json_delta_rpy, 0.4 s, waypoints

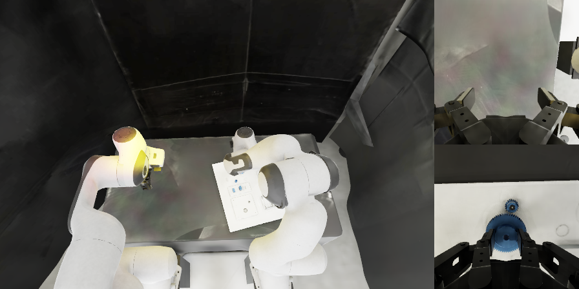R 480 -161 56, -1 0 -100, 17 -99 0, 31. L 331 248 311, 1 2 -100, -100 3 -1, 85. Camera -85 -27 1222, 52 -1 -85, -5 -100 -2

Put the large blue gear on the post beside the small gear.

{"right": {"position": {"x": 0.5, "y": 1.3, "z": -6.2}, "rotation": {"roll": 0.1, "pitch": 0.0, "yaw": 0.0}, "grip": 0.00}}
